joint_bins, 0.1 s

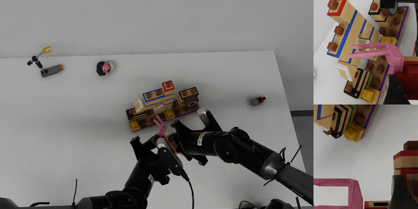R joints 39 76 -42 22 29 70, 217 -67 139, 28 50 -82, -64 -54 -55, 31. L joints -79 88 -50 72 49 -63, 204 -19 175, 75 -32 -58, -65 -52 -55, 37. Camera 5 1 853, 43 -3 -90, -6 -100 1

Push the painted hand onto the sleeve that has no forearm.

128 128 128 128 128 128 51 128 128 128 128 128 128 73
